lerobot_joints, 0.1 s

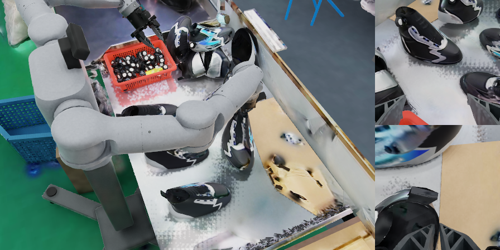R joints -6 -76 -14 -48 32 35 49, 593 -50 135, 25 15 -96, 96 -16 22, 3. L joints -6 12 18 -102 -52 12 -55, 364 337 243, 42 -61 -67, -83 -56 0, 57. Camera 67 -703 1146, 23 54 -81, 92 -38 0
{"right_j1.pos": -6.0, "right_j2.pos": -76.1, "right_j3.pos": -14.4, "right_j4.pos": -48.1, "right_j5.pos": 32.0, "right_j6.pos": 34.9, "right_j7.pos": 49.2, "right_grip.pos": 4, "left_j1.pos": -5.8, "left_j2.pos": 11.7, "left_j3.pos": 18.3, "left_j4.pos": -101.9, "left_j5.pos": -52.4, "left_j6.pos": 12.4, "left_j7.pos": -55.0, "left_grip.pos": 69}

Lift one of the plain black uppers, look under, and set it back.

{"right_j1.pos": -6.2, "right_j2.pos": -76.6, "right_j3.pos": -14.2, "right_j4.pos": -47.3, "right_j5.pos": 31.7, "right_j6.pos": 35.0, "right_j7.pos": 49.5, "right_grip.pos": 0, "left_j1.pos": -5.8, "left_j2.pos": 11.7, "left_j3.pos": 18.3, "left_j4.pos": -101.9, "left_j5.pos": -52.4, "left_j6.pos": 12.4, "left_j7.pos": -55.0, "left_grip.pos": 70}
